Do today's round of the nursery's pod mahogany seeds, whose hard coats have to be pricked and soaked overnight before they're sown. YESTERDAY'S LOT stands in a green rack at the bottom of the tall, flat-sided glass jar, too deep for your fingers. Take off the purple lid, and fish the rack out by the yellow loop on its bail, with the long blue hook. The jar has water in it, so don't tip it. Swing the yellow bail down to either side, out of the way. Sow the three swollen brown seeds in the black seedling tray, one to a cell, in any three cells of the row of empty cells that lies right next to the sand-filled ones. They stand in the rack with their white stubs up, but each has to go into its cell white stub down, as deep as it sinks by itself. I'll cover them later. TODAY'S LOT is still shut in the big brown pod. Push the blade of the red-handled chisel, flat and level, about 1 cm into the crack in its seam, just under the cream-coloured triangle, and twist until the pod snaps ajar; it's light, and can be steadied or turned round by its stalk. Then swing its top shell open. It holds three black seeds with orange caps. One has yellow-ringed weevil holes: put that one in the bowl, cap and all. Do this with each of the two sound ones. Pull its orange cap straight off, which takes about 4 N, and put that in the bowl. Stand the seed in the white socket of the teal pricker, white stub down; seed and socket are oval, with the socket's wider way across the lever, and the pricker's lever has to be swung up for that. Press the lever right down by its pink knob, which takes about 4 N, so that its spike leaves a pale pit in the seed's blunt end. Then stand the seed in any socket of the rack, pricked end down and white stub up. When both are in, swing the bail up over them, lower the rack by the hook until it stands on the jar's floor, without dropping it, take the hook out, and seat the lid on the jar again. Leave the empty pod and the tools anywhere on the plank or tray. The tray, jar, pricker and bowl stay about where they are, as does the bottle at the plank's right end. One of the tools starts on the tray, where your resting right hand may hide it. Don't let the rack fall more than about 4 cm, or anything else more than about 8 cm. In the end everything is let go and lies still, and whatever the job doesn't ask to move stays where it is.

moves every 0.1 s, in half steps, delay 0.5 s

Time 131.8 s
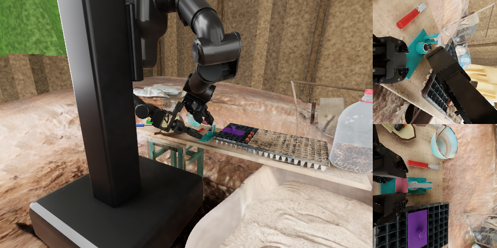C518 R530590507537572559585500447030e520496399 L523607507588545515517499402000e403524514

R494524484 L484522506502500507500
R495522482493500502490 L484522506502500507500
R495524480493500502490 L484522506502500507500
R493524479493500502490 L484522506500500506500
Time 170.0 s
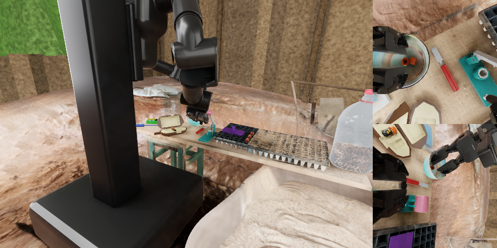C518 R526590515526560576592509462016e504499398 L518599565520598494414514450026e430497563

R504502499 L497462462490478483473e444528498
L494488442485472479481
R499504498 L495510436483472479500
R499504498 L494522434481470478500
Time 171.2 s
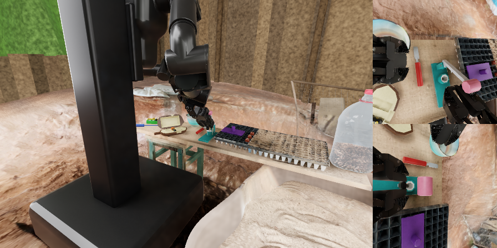C518 R533594513537570561585499448016e500503402 L518589546550586491444524421000e407511553

L492522433481472478500
L492526435483470480500
L492526433481470478500
L494518457489482488500
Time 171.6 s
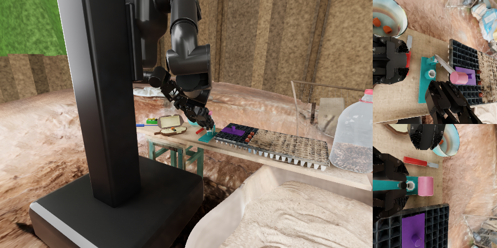C518 R533595512538570560585499448016e501503402 L518593534566575495467523408000e397519538

L490520464490484491500
L501508467491482487500
L492518456489484488500
L495512474493490494500
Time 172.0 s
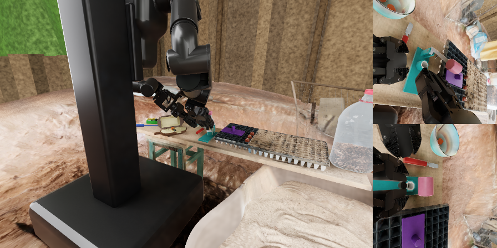C518 R533595513537570561585499448016e501503401 L518596522578562502490515402000e390522523

L495512480495492494500
L501506484496490493500
L496510478493490494500
L497508480495492494500e506500495
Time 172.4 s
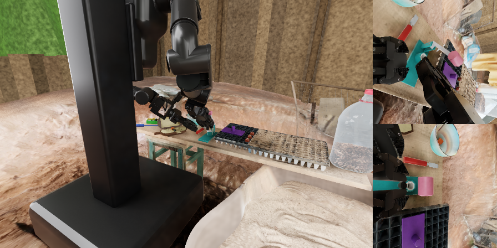C518 R533595513537570561585499448016e501503401 L517599514583555508504508400000e388523513

L498508485497492497500e506502500
L500506485497494497500
L500504485495494494500
L498504487497496495500
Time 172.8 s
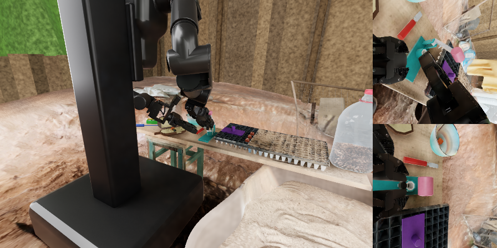C518 R533595513537570561585499448016e501503401 L517600509586550512511504401000e389523509

L498506491
L501502496
hold
hold
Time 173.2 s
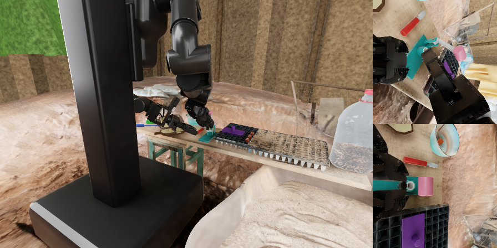C518 R533595513537570561585499448016e501503401 L517601507587547515517501401000e390523507

hold
R513500520 L524514505
R526502541502502501490 L550526508
R526506539 L539516509
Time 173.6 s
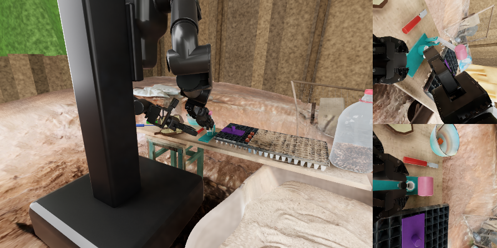C518 R533595513537570561585499448016e501504402 L516602506587547516518500402000e391523506

R516512523 L515504506
R506522508 L499504504
R499524502 Le502502521
R498526499 Le504502524
R498524499
R498514501
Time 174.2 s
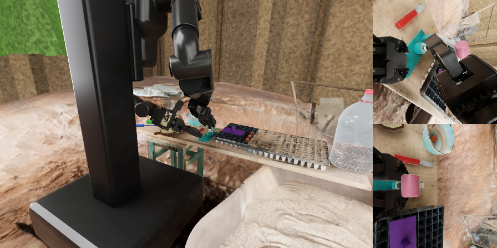C518 R537596519538570561585500447016e503507406 L523605507587547516518500402000e398524506

R498506499
R499500502500500500525 L498506499
R499500502500500500525 L499510502
R497470497500500500522e511488484 L499514502
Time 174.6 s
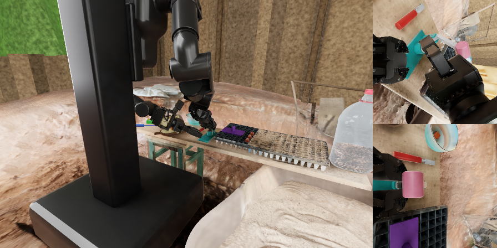C518 R537601519538570561585500447016e503509408 L523605507587546516517500402000e399524508

R494442492501500498510e513476470 L504510499
R488428484502498499507 L500510500e511500518
R482432474502500499505 L496514501499500504500e508500521
R486446475 L493514502
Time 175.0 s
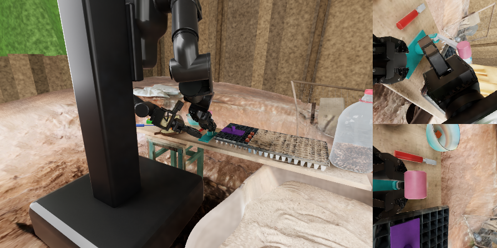C518 R537601519538570561585500447024e503509408 L522606507587547515517500402000e399524508

R488454484 L486520504
R496454493502498501500 L482524505502500507500
R503456503 L482524505502500507500
R508462509 L482524505502500507500
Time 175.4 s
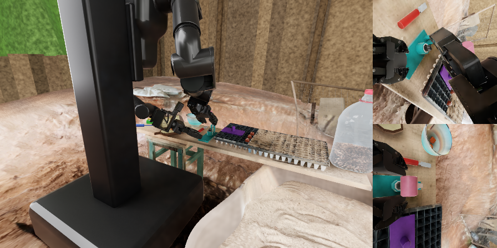C518 R536589516539569562585500447042e504504403 L523607507588546516518499402000e401524509

R506476508 L484522506502500507500
R503490503 L484522506502498507500
L482524505500498506500
L482524505500500508500e501500513
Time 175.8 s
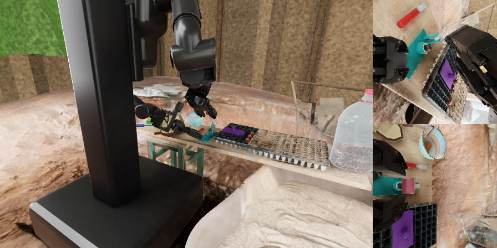C518 R534580515538568562585500447044e504500398 L523607507588545515517499402000e402524510

R500498500500500500460 L484524506500500508500e499500516
R500500500500500500460 L484522506502500507500
R500500500500500500465 L482522505502500507500
R500500500500500500471 L482524505502500507500
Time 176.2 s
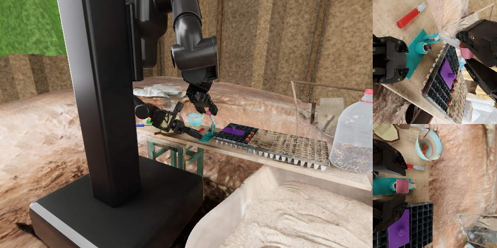C518 R535577516538568562585500447044e505499398 L523607507588545516518500402000e402524511

R492514485498500499471 L484524506500500506500
R484526470498500499471 L484524506500500506500
R476540460496500501490 L482524505500498506500
R472554452491500504490 L482522505502498509500
